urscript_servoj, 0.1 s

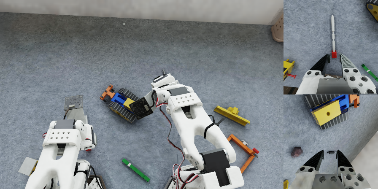R joints -16 -7 34 31 21, 246 -49 65, 51 13 -85, 70 51 50, 20. L joints -6 -44 70 64 -78, 97 114 28, -1 -1 -100, 21 -98 0, 20. Camera -2 0 553, 41 -1 -91, 3 -100 3
servoj([-0.2816, -0.1280, 0.6021, 0.5347, 0.3637]) # right
rq_move(211) # right
servoj([-0.1056, -0.7593, 1.2134, 1.1234, -1.3685]) # left
rq_move(210) # left

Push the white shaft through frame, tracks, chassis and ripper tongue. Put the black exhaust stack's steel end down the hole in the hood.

servoj([-0.2947, -0.1309, 0.5995, 0.5469, -0.1007]) # right
rq_move(213) # right
servoj([-0.1103, -0.7505, 1.2205, 1.1212, -1.3654]) # left
rq_move(209) # left
